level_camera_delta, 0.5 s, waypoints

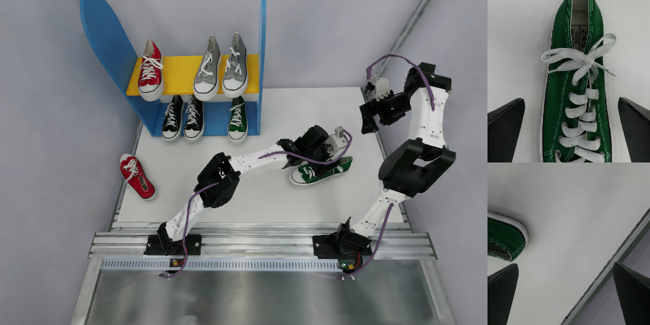R 460 671 506, -23 89 39, 87 1 50, 85. L 289 760 404, 79 57 23, 28 0 -96, 85. Camera 859, -2 88 47, 100 3 0

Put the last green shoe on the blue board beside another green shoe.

R500500500500500500501 L508527503500500499501
